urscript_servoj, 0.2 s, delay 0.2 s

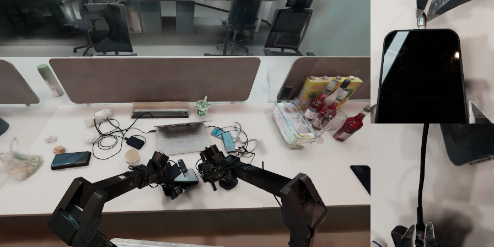R joints 38 113 77 -26 -6 100, 355 -1 45, 29 37 -88, -80 -41 -44, 10. L joints -23 93 48 -13 21 32, 307 98 46, 27 -53 -80, -88 -47 1, 82. Camera -52 51 815, 69 4 -73, 7 -100 1
servoj([0.6709, 1.9650, 1.3412, -0.4539, -0.0987, 1.7446]) # right
rq_move(228) # right
servoj([-0.4042, 1.6200, 0.8310, -0.2274, 0.3683, 0.5661]) # left
rq_move(17) # left

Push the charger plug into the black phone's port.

servoj([0.7106, 1.9770, 1.3561, -0.4490, -0.1845, 1.7480]) # right
rq_move(255) # right
servoj([-0.4071, 1.6239, 0.8425, -0.1132, 0.4125, 0.5695]) # left
rq_move(134) # left
